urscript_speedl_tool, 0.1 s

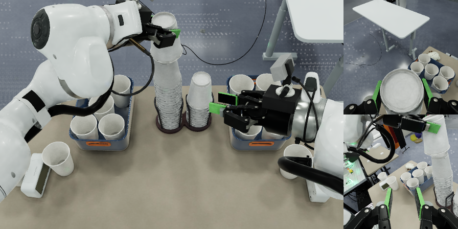R 95 606 429, -86 26 44, 51 33 80, 44. L -22 577 645, 62 50 60, 69 0 -72, 68. Camera 1058, -1 83 55, 100 2 0

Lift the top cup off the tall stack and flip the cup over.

speedl(in_tool([0.000, 0.000, 0.000, 0.00, 0.00, 0.00]), a=5) # right
rq_move(129) # right
speedl(in_tool([-0.088, 0.089, -0.069, -0.26, -0.12, -1.24]), a=5) # left
rq_move(60) # left
